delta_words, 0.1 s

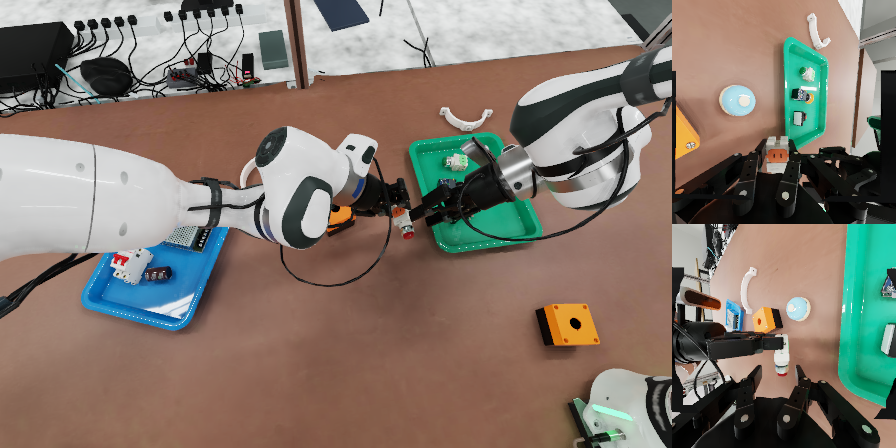R 174 585 286, -68 73 -9, 72 68 11, 58. L 134 615 325, 68 73 9, 72 -69 7, 38. Camera 723, -1 91 42, 100 1 0

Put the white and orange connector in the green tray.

R left 29 down 31 near 2 tipnear 1 tipleft 1 close 1 L right 2 down 7 away 5 tipnear 1 ccw 2 tipright 2 close 38
